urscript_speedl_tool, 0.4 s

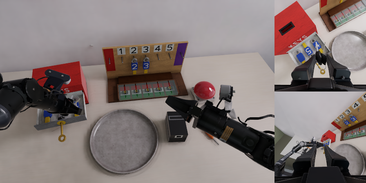R 94 411 284, -81 5 58, 34 85 40, 25. L -239 545 356, 13 91 40, 94 2 -35, 35. Camera 698, 0 79 61, 100 0 0

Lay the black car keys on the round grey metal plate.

speedl(in_tool([0.000, 0.000, 0.000, 0.00, 0.00, 0.00]), a=5) # right
rq_move(190) # right
speedl(in_tool([0.007, 0.256, 0.107, -0.45, 0.03, 0.92]), a=5) # left
rq_move(255) # left
